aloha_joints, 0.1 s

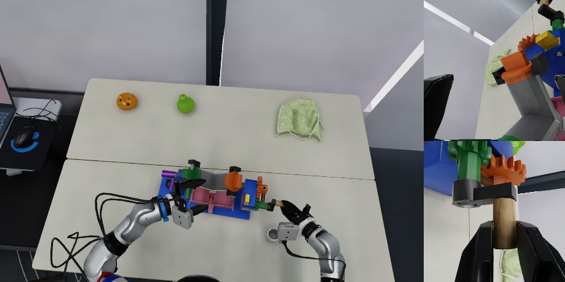R joints -13 -65 -8 2 1 -29 44, 321 -223 178, 73 56 -40, 50 -4 86, 16. L joints -54 62 -22 -20 -22 3 -39, 311 17 273, 43 -89 -18, -55 -9 -83, 81. Camera 39 -18 1109, 47 3 -88, 6 -100 0
[-0.935, 1.079, -0.392, -0.351, -0.376, 0.054, -0.673, 0.99, -0.229, -1.132, -0.138, 0.043, 0.016, -0.499, 0.768, 0.20]

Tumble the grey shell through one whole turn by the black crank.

[-0.925, 1.084, -0.359, -0.460, -0.427, 0.215, -0.573, 0.95, -0.229, -1.135, -0.140, 0.039, 0.021, -0.498, 0.771, 0.38]
